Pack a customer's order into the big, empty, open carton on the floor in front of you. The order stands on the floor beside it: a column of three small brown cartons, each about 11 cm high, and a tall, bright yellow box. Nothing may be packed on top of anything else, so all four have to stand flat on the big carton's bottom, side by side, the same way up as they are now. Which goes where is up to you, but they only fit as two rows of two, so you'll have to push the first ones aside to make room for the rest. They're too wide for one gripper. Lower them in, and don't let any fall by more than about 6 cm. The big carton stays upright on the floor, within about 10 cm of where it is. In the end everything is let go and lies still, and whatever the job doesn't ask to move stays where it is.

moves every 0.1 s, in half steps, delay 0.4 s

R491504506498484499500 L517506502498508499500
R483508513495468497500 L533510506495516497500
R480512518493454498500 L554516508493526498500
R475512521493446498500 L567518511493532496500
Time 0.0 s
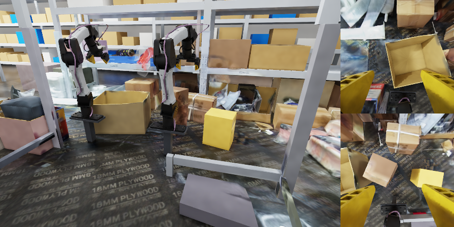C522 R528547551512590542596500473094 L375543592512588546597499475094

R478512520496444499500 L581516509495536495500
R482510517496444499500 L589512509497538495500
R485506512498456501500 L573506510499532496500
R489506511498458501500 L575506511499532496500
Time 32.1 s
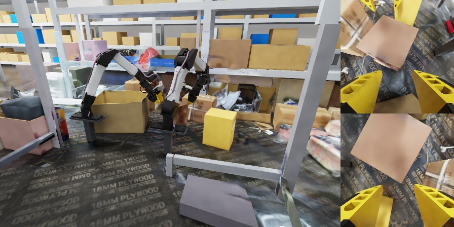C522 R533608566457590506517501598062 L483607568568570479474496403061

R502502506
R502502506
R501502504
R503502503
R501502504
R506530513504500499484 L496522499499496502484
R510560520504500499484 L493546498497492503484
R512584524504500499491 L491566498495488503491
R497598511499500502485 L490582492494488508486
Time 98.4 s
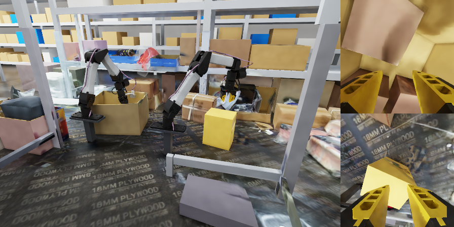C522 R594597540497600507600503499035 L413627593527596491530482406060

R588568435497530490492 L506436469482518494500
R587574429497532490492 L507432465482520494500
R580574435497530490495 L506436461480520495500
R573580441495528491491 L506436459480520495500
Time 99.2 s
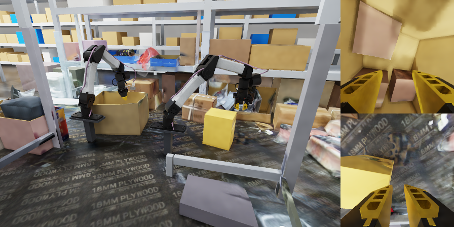C522 R612605524507599509597495476021 L415611591526594479517474405060

R539608446494522502500 L505438464484516494500
R530612449495522503493 L506440467486514493500
R522616449495520503494 L506442469486514493500
R516612450495520505500 L507446471488512493500
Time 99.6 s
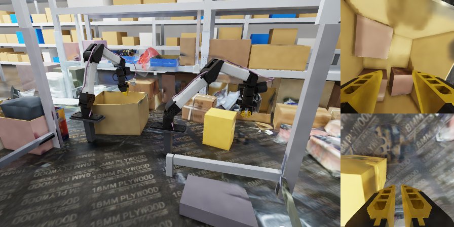C522 R618615516508599508594495467009 L416601589526593474509471405060

R506616451494518508500 L507450473488512493500
R498614455494518510500 L505456472488512493500
R495610460494516510500 L505460474488510493500
R494590469494512508500 L503474474488508495500
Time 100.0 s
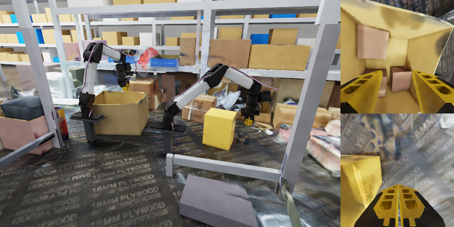C522 R621626510507599507591496459000 L418592589526592472502470405060

R495582472496512507500 L503478474486508495500
R493576475495510505500 L504480476489506497500
R493578473495510505500 L505478480488506495500
R491576473496510507500 L505486480489504497500
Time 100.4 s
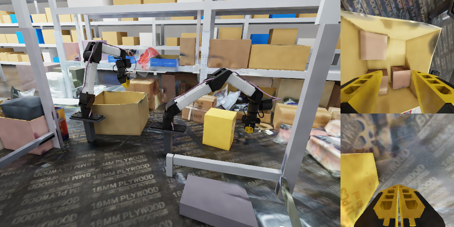C522 R621635505504600507589499455000 L418586588527592471497470405060

R493564481496508507500 L501494481489504497500
R494550487497506505500 L497500482489502499500
R498538492497504503500 L496502485489500499500
R501530496 L494504487490498501500
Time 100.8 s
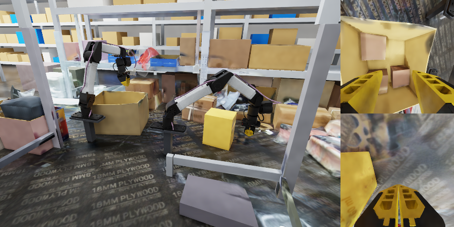C522 R622639504504600507588500453000 L419583588527592470495470405060

R504524499498502501500 L493504488490498501500
R505524497 L494504487490498501500
R503526495 L494504487490498501500
R500528494 L496504485490500501500
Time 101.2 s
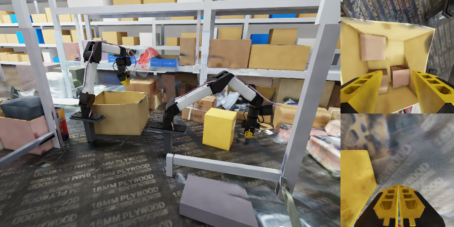C522 R621641503503600506588501453000 L419582587527591470494470405060

R498530494 L496504485490500501500
R497530495 L496504485490500501500
R497530495 L496504486492500500500
R497528495 L497504488492500500500
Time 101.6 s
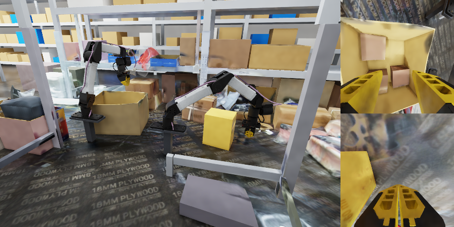C522 R622640503504600507588500453000 L419582587527591470494470405060

R500520494 L497506490494500500500
R503508495 L498504494
R505500497 L499504498
R505498497
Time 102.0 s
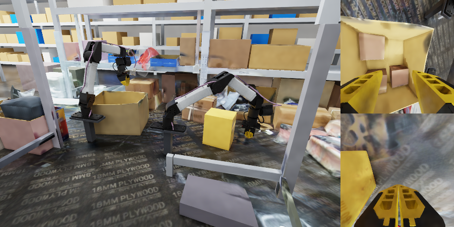C522 R621642503503600506588501453000 L418582587526591468494469405060

R503498497
hold
hold
hold
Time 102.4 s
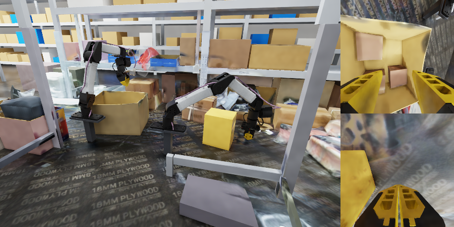C522 R621644503502600506588501452000 L418583585527590466494467406060

R478492512491500498500 L510508506499500498500
R457488524481498499500 L520512511501502498500
R436486533488500503500 L526518514501502496500
R444470548500502500500 L531520516501502496500
R452460546510506497500 L532514518503502495500
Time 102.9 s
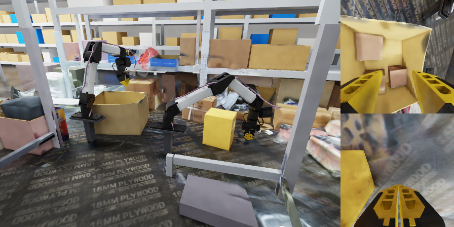C522 R621645502503600505588500452000 L418583585527590466494467406060

R446462539513510501500 L531508516505502495500
R445470533512508507500 L527502516507502494500
R423476543512506513500 L527502516507500494500
R408482551510506516500 L527504516507500494500
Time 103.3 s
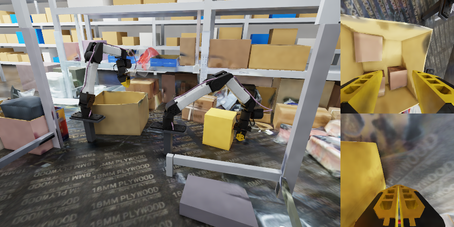C522 R610648507496600499588503452000 L419585586527589464494464407060

R402484553510504516500 L527504516507500494500
R394484559509506516500 L529504517507502494500
R393484557505508511500 L529506517507502496500
R406480550505510509500 L529506517507500496500
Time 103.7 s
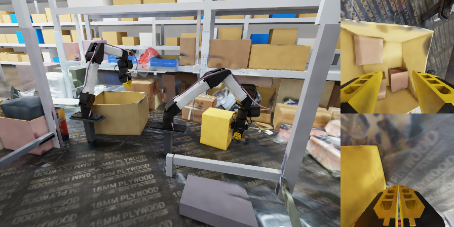C522 R605647507499600500585501447000 L422586587528589464493464407060

R404480552506512507500 L529506515507500496500
R406480552505514505500 L529504517507500494500
R408480549507514504500 L529504517505500495500
R402480553508516506500 L531506516505500495500
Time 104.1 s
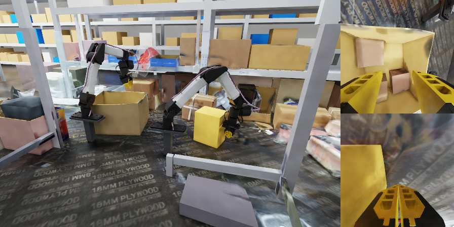C522 R592647512494600499583505444000 L424587587529589464491465407060

R401484555508516506500 L531506516507500494500
R406484552510518506500 L531506515507500494500
R403484555510518506500 L531506516507500494500
R403484557509522504500 L533506516505500495500
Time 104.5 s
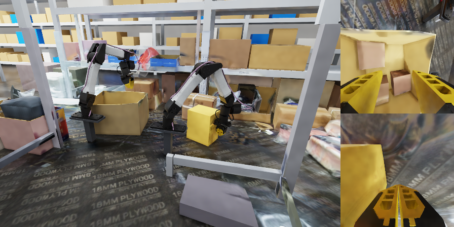C522 R580646517494600498579504439000 L426588588530589464489466407060

R409484553509520504500 L531506516505500497500
R408484558512522505500 L533506516507500494500
R408484558512524505500 L533504516507500494500
R414484556511524503500 L531504515507500494500
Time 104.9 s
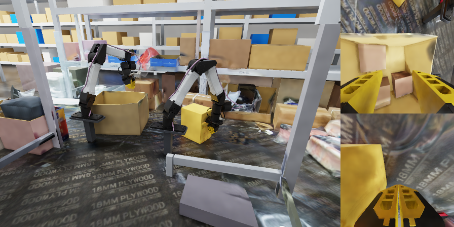C522 R568645522494600498574503433000 L428589588531588465487467406060

R411486563511526503500 L533506516507500494500
R412486565513528503500 L533506516507500494500
R418484563513530503500 L533506516507500494500
R419484567516530504500 L533506516507500494500
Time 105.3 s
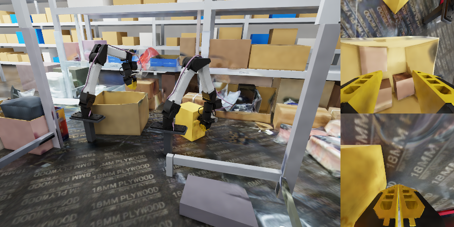C522 R555645528495600499568503427000 L431590589531588465486468406060

R420482571516530504500 L535506515507500494500
R423482574518530504500 L535506515507500494500
R427480584519528501500 L535504515507500494500
R434478592521526501500 L533504516507500494500
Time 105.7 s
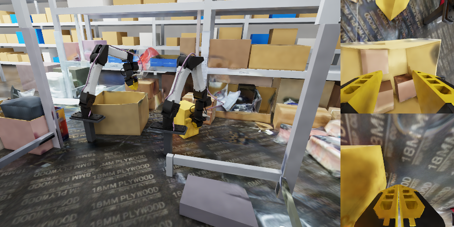C522 R543644535495600499560502420000 L433591590532588465484469406060

R438476599522524498500 L533504516507500494500
R457476586522520498500 L529504515507500494500
R454480585522518496500 L533506516506500492500
R448486584520518497500 L537506515506500492500
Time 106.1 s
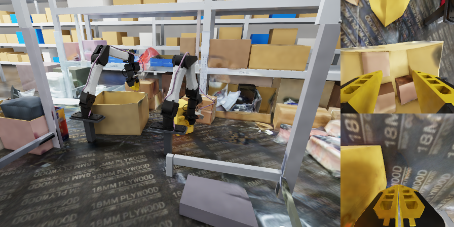C522 R532644542495600499550502414000 L436592590533588466482470406060

R457488572518514497500 L535506515506500492500
R460490567516508500500 L537506515507500494500
R466494552513506501500 L537506515506500492500
R477500523504504501500 L541506516506500492500
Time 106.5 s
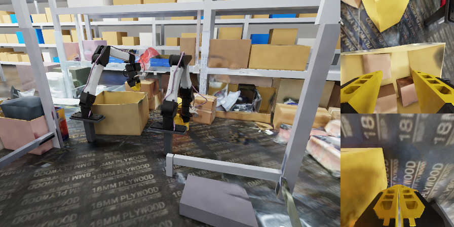C522 R523643550497600502543503410000 L438593591534588466481471406060

R489504499499502502500 L541508514506502492500
R499506473490500503500 L541508514506502492500
R501508458485498504500 L537506513507500494500
R501510448482496503500 L532504512507500494500
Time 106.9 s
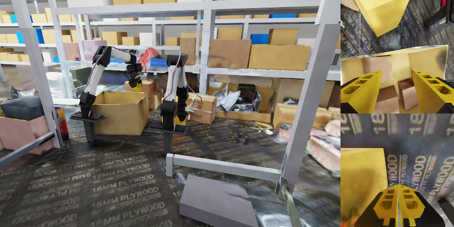C522 R517643555498600503539504408000 L440594591535588466479472406060

R501510442480496503500 L528502513505500495500
R499508440480496503500 L526500514505498495500
R498508447482494503500 L524500514505498495500
R497504464488496501500 L517496510505498497500
